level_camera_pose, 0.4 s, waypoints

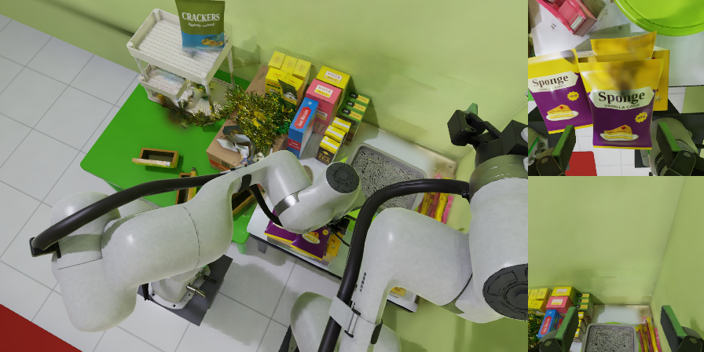R 379 497 306, 39 42 82, 90 0 -43, 91. L 149 986 267, -2 100 0, 90 1 -44, 91. Camera 1239, 0 92 39, 100 0 0
R595624327539542582590500457091 L537747317498600500590501456091

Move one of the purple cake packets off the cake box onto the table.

L539746316500600500590500457091
